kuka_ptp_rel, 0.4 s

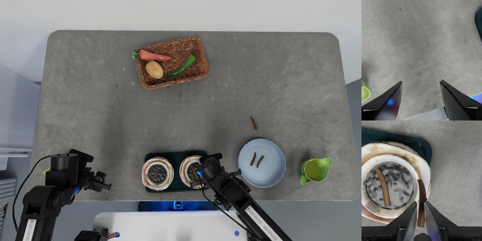R joints 38 87 69 -62 4 26, 238 -125 107, 15 5 -99, 21 -98 -1, 9. L joints -3 76 67 -70 3 17, 251 280 144, 16 -7 -98, -35 -94 0, 44. Camera 303 -6 853, 18 -1 -98, -1 -100 1

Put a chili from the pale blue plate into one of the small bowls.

R: PTP_REL {A1 4.83, A2 5.13, A3 0.69, A4 4.55, A5 -0.06, A6 -0.07}
R: GRIP(3.4)
L: GRIP(44.6)
